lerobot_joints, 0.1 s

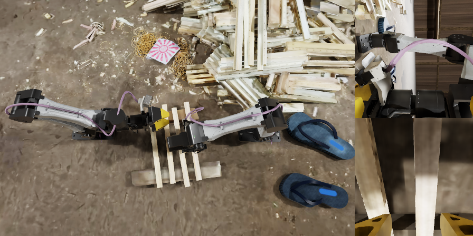R joints 102 106 83 -68 0 94, -72 -69 95, 1 -1 -100, 16 -99 2, 40. L joints -94 61 23 36 -13 -90, 9 40 242, 15 -99 -4, 1 -4 100, 92. Camera -221 -3 1031, 28 0 -96, 1 -100 0
{"right_j1.pos": 102.5, "right_j2.pos": 106.4, "right_j3.pos": 83.1, "right_j4.pos": -67.8, "right_j5.pos": 0.5, "right_j6.pos": 93.5, "right_grip.pos": 42, "left_j1.pos": -94.5, "left_j2.pos": 60.9, "left_j3.pos": 23.4, "left_j4.pos": 35.5, "left_j5.pos": -12.8, "left_j6.pos": -90.5, "left_grip.pos": 98}

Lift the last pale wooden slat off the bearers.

{"right_j1.pos": 102.4, "right_j2.pos": 104.0, "right_j3.pos": 79.8, "right_j4.pos": -65.8, "right_j5.pos": 0.7, "right_j6.pos": 93.1, "right_grip.pos": 43, "left_j1.pos": -94.5, "left_j2.pos": 60.9, "left_j3.pos": 23.4, "left_j4.pos": 35.5, "left_j5.pos": -12.8, "left_j6.pos": -90.5, "left_grip.pos": 98}
